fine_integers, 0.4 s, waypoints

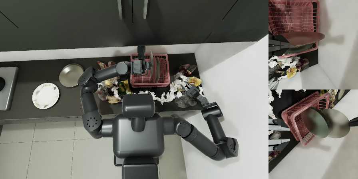R 334 -393 210, 80 49 -34, 59 -66 46, 22. L 447 -112 339, 45 -47 -76, -23 -88 42, 2. Camera -28 18 1238, 30 -1 -95, -3 -100 0
33444,-39271,21027,-22108,-12954,-17925,2194,44709,-11166,33886,25657,-1578,6919,185

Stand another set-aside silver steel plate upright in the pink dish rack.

33450,-39265,21016,-22111,-12950,-17925,2178,44614,-13059,30601,25691,-1306,6282,0
